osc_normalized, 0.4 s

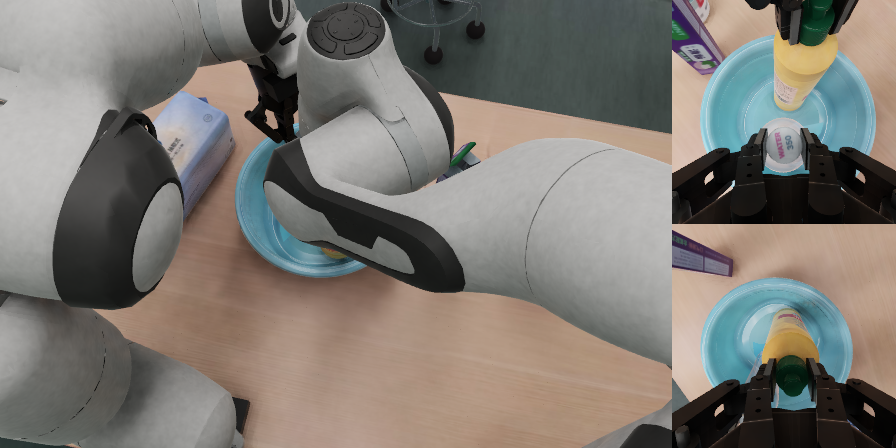R 331 97 231, 2 4 -100, -92 40 -1, 27. L 410 156 192, -28 -31 -91, -76 65 1, 29. Camera -59 11 1061, 37 8 -92, 21 -98 0

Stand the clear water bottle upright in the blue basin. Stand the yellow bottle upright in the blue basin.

[0.002, 0.002, -0.039, 0.004, 0.004, 0.000, 1.00, -0.004, -0.004, -0.045, 0.000, 0.000, 0.000, 0.99]
